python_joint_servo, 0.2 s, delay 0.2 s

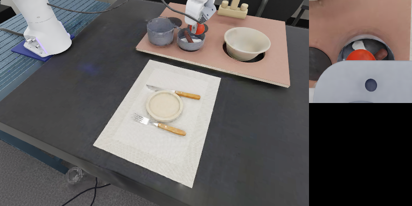R joints 20 33 -2 -104 1 135 73, 617 206 122, -1 0 -100, -18 -98 0, 50. Camera 713 -467 499, -24 54 -81, 92 38 -1
arm.servo_j([0.351, 0.567, -0.032, -1.808, 0.019, 2.358, 1.269])
arm.gripper.move(0.050)

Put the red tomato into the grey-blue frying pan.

arm.servo_j([0.348, 0.613, -0.030, -1.792, 0.022, 2.399, 1.266])
arm.gripper.move(0.009)
